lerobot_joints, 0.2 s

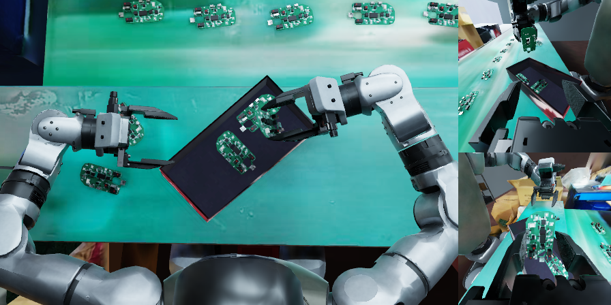R joints -53 -55 43 12 56 4 78, 252 -41 171, -23 94 -24, 97 22 -8, 43. L joints -57 83 -79 10 -75 -32 -74, 228 120 152, -6 -96 -28, -100 6 0, 65. Camera 154 -2 849, 8 4 -100, 0 -100 -4
{"right_j1.pos": -52.9, "right_j2.pos": -54.7, "right_j3.pos": 42.5, "right_j4.pos": 12.4, "right_j5.pos": 55.9, "right_j6.pos": 4.4, "right_j7.pos": 77.6, "right_grip.pos": 52, "left_j1.pos": -56.9, "left_j2.pos": 83.0, "left_j3.pos": -78.9, "left_j4.pos": 9.7, "left_j5.pos": -74.8, "left_j6.pos": -31.8, "left_j7.pos": -74.0, "left_grip.pos": 79}

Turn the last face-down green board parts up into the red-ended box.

{"right_j1.pos": -61.4, "right_j2.pos": -54.4, "right_j3.pos": 47.0, "right_j4.pos": 17.6, "right_j5.pos": 49.4, "right_j6.pos": 8.6, "right_j7.pos": 83.5, "right_grip.pos": 39, "left_j1.pos": -58.3, "left_j2.pos": 89.2, "left_j3.pos": -80.2, "left_j4.pos": 10.8, "left_j5.pos": -67.1, "left_j6.pos": -30.8, "left_j7.pos": -77.1, "left_grip.pos": 80}
